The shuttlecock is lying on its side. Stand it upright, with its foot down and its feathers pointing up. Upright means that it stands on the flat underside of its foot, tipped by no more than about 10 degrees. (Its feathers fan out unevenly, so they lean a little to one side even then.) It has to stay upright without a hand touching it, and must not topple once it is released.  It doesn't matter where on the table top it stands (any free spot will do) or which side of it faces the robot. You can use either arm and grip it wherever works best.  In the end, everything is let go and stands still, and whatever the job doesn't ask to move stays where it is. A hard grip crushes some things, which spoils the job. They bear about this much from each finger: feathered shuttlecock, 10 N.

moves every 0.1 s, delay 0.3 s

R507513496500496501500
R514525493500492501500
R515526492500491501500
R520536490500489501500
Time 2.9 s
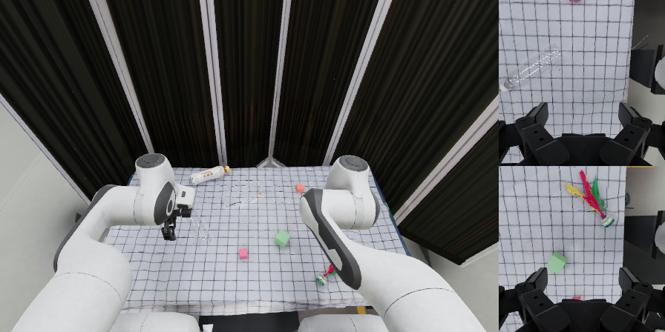C548 R563692353499600499498499400085e561607235 L435694356497600498500498400085e436605240

R523541488500487501500
R526546487500484502500
R520537490500488501500
R520538490500487501500
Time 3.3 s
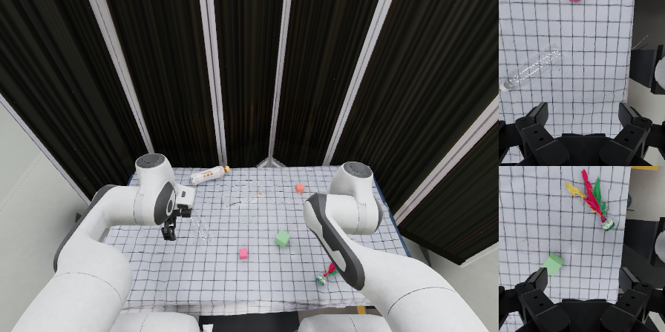C548 R566699352497600499507500400085e563607235 L435694356497600498500498400085e436605240

R521540491499486501500
R524546489499483501500
R520538491499488501500
R520541490499487501500
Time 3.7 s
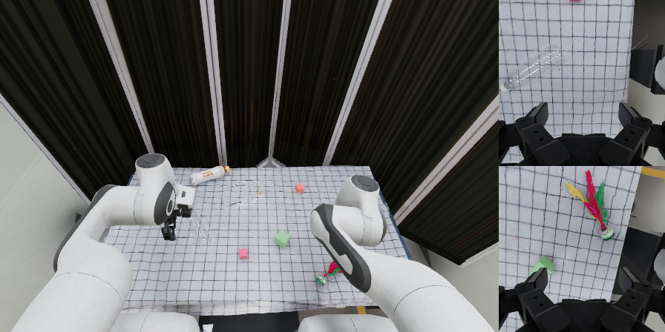C548 R571709349495600499519500402085e564606237 L435694356497600498500498400085e436605240

R521543490499485501500
R522546490499483501500
R523551488498481501500
R522553488497480501500
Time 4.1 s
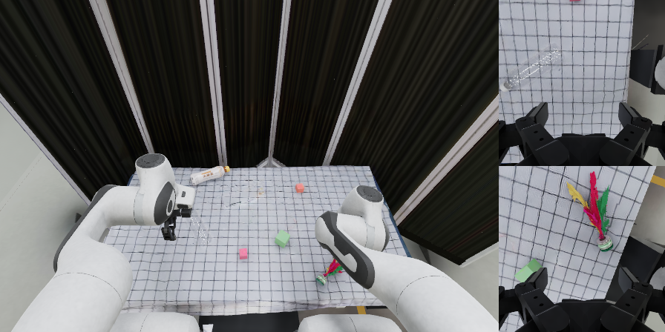C548 R576719347493600499532501405085e566604241 L435694356497600498500498400085e436605240

R520549489497481501500
R517546490497481501500
R514542492497482501500
R510537493497484501500
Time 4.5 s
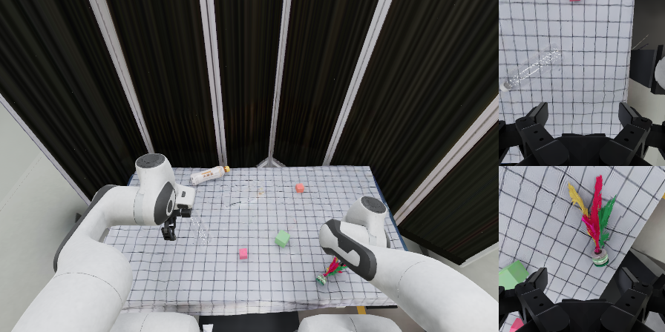C548 R582731345491600497548502412085e569601250 L435694356497600498500498400085e436605240

R508533495497486501500
R505524496498489500500
R505520498498491500500
R504517499499492500500
